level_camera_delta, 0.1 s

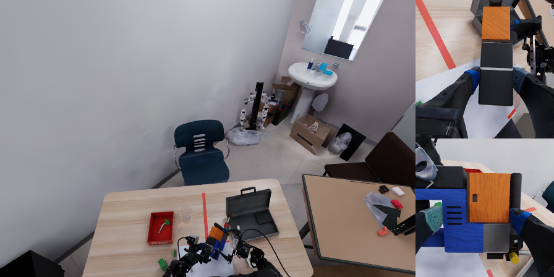R 54 1132 382, -91 5 42, 40 -20 90, 83. L -7 1113 345, 65 45 61, 75 -51 -42, 40. Camera 1256, -1 71 70, 100 1 0

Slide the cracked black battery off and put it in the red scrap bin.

R502496506502502501482 L498504494499501501486
